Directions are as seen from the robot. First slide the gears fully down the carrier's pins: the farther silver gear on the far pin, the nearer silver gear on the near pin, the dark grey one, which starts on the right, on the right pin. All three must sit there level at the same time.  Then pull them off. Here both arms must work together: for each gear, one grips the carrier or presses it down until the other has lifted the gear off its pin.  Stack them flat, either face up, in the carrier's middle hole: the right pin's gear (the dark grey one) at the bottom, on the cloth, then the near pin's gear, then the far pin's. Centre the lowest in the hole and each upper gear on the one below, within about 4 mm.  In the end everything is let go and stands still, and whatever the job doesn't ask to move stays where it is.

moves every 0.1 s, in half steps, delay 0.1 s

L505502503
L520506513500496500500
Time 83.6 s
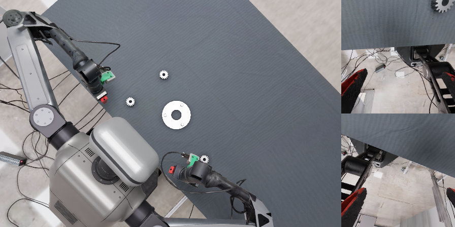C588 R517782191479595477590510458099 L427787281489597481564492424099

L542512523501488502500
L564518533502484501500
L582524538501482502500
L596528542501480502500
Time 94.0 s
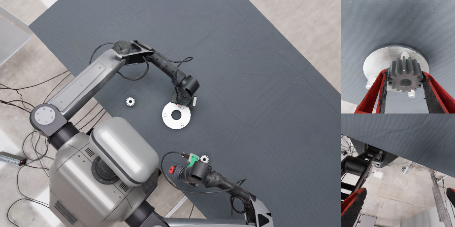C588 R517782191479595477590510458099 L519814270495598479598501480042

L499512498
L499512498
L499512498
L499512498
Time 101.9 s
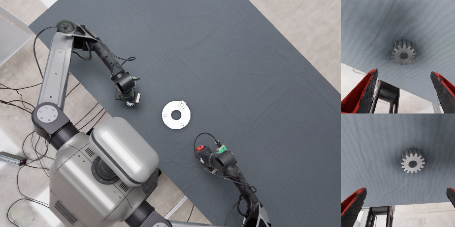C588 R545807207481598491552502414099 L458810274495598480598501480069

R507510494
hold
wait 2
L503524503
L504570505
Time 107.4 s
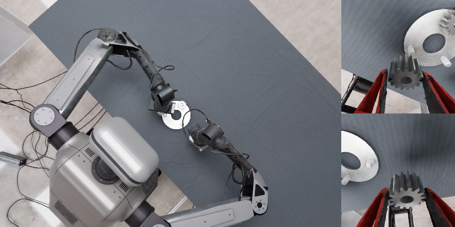C588 R530799231482598490547500412042 L496801262496598480598501481042

L509510489
L508510491
L508510493
L507508494
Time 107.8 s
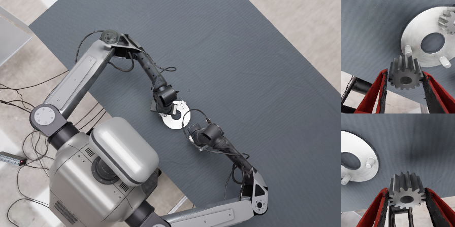C588 R530799231482598490547500412042 L498803261495598480598501481042

L505510494
L503508495
L503508495
L503508495
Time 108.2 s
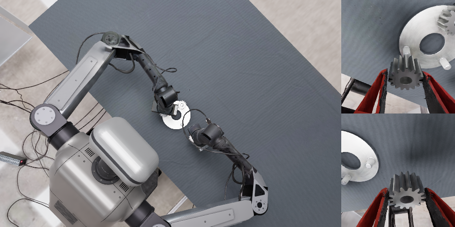C588 R530799231482598490547500412042 L499805260495598479598501481042

L503508495
L503506495
L501504498
L501502498
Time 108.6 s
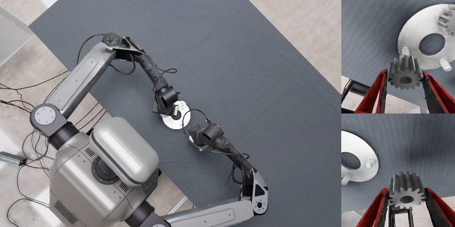C588 R530799231482598490547500412042 L499806260495598479598501481042

L501504498
L501504498
L501504498
L501504498
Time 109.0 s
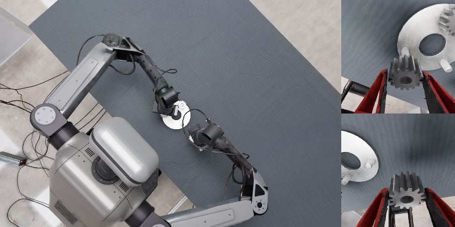C588 R530799231482598490547500412042 L499807260495598479598501481042

L501504498
L501504496
L501504498
L501504498
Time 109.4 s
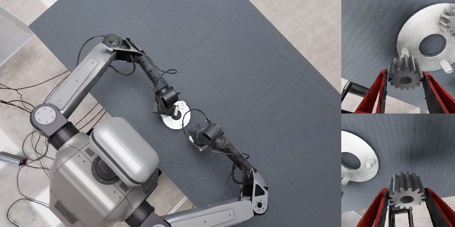C588 R530799231482598490547500412042 L499808259495598479598501481042

L501506498
L501504498
hold
hold
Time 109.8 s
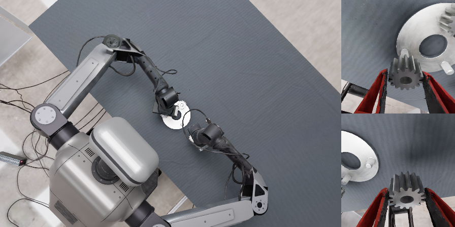C588 R530799231482598490547500412042 L500809259495598479598501481042

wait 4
L499504496
L498510492
L497514490
L497516490
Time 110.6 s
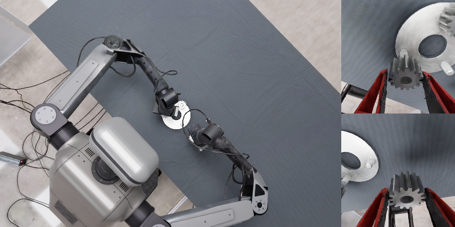C588 R530799231482598490547500412042 L500810259496598480598500481042

L498516494
L499512498
L498510499
L499508498
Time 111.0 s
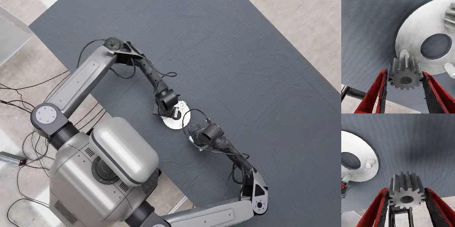C588 R530799231482598490547500412042 L500812258496598479598500481042

L499508498
L499508498
L498510499
L498514501
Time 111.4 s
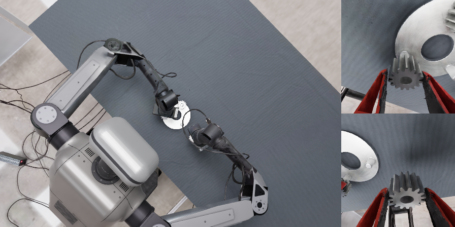C588 R530799231482598490547500412042 L500814258496598479598500481042

L498510501
L498510501
L499510498
L498512499
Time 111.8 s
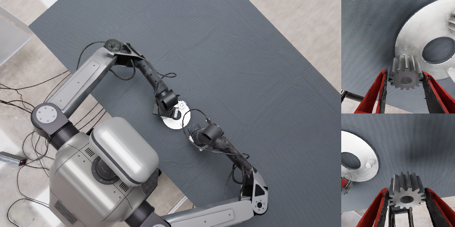C588 R530799231482598490547500412042 L499815258495598480598501481042

L498510499
L498510499
L498508499
L499508498
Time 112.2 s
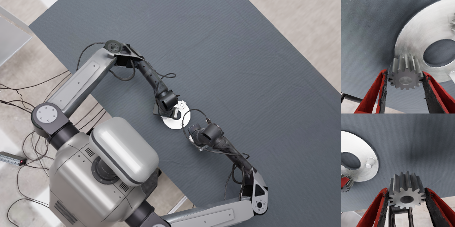C588 R530799231482598490547500412042 L499817258496598480598500481042

L498508499
L498508499
L498506499
L498506499
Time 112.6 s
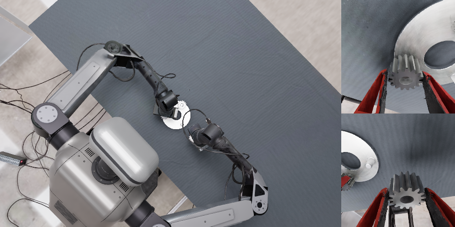C588 R530799231482598490547500412042 L499818258496598480598500481042

L498506499
L500506500
L499506498
L498506499
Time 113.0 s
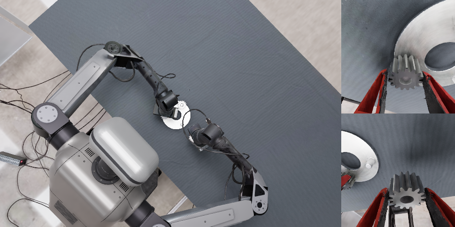C588 R530799231482598490547500412042 L499819258495598480598501481042

L498506499
L498506499
L498506499
L498506499
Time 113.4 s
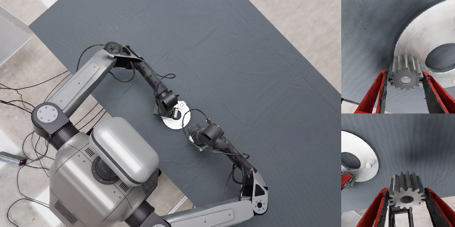C588 R530799231482598490547500412042 L499820258495598480598501480042

L500506500
L500506500
L500504500
L500504500
L500506500
L499504502
L500504500
L500504500
L500504500498500501515
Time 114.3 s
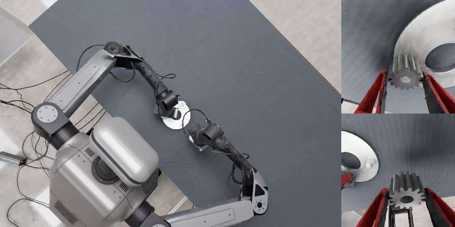C588 R530799231482598490547500412042 L499820258495598480598501480042

L500502500498500501515
L498500501500500500510
hold
R495500510 L497488505
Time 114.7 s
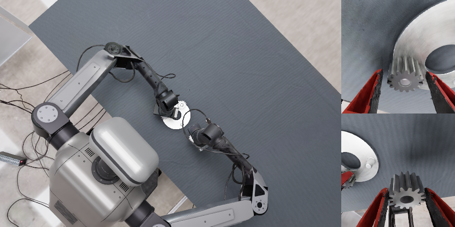C588 R530799231482598490547500412042 L500821258495598479598501480055

R491502517 L498480507
R486502523 L500474506
R486502523 L501470504
R486502523 L502472506
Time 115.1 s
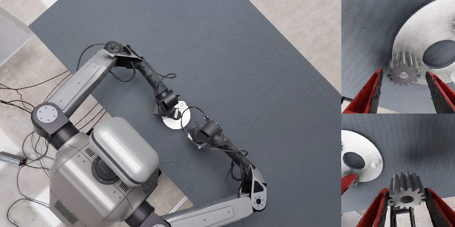C588 R529799234482598490547500412042 L500818258496598479598500479055

R486502523 L502472508
R486502523 L504478513498490501492
R486502523 L508484519496484501492
R488504522 L507490525496482501487
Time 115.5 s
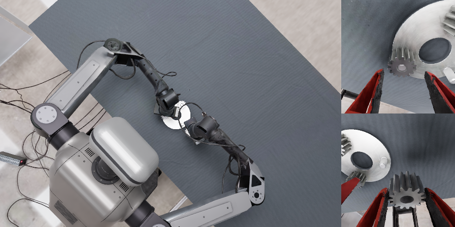C588 R526799238482598490547500412042 L501814259497598478599500483051

R486504523 L510492526498480501491
R485508521 L509494529498480501487
R487510519 L508492527496482499491
R491510511 L506494519498488501500
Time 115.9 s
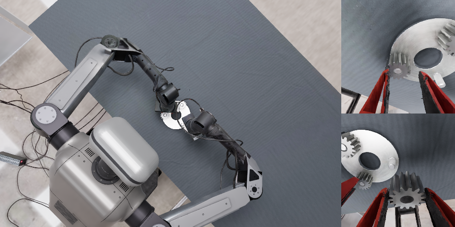C588 R524800243482598490547500412042 L503813262500597475600499495034

R492512509 L504496522498488501491
R492516507 L505494517496486501491
R490516507 L506494519498486501500
R491516505 L506494519498488501491
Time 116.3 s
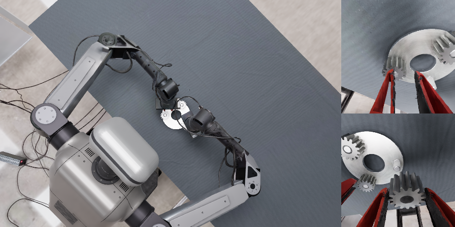C588 R523801245482598490547500412042 L504813265502596473600499504024

R495516504 L505494517498488501492
R494516502 L505494515498490501500
R494514502 L504496513498490501500
R496510499 L503496510498494501500
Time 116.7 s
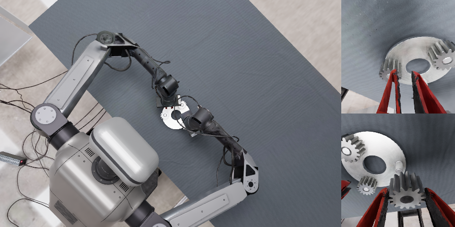C588 R522804246482598490546500411042 L505812267504596472599499511017

R496510499 L503496510498494501492
R498512499 L503494510498494501492
R496512499 L503494511500494500500
R496510499 L503494511500492500500
